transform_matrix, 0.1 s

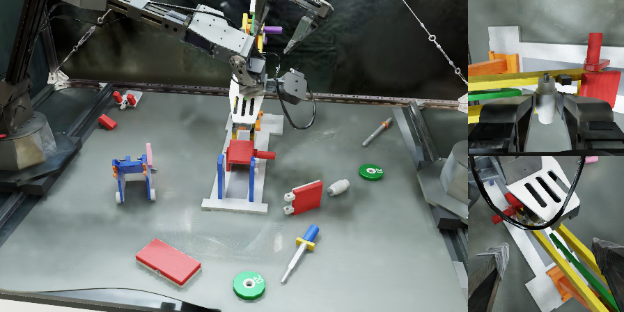R 119 -51 278, -35 45 -82, 46 85 27, 66. L 90 -5 119, 50 -1 -87, -87 0 -50, 21. Camera -745 -87 587, 82 11 -56, 13 -99 0
right matrix: -0.817 0.457 -0.352 0.119 0.282 0.849 0.447 -0.051 0.503 0.266 -0.822 0.278; gripper: 0.066
left matrix: -0.001 -0.868 0.497 0.090 -1.000 -0.003 -0.007 -0.005 0.008 -0.497 -0.868 0.119; gripper: 0.021

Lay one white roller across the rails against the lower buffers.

right matrix: -0.817 0.457 -0.351 0.119 0.282 0.849 0.447 -0.051 0.502 0.266 -0.823 0.279; gripper: 0.067
left matrix: 0.002 -0.868 0.497 0.090 -1.000 -0.004 -0.004 -0.004 0.006 -0.497 -0.868 0.114; gripper: 0.000
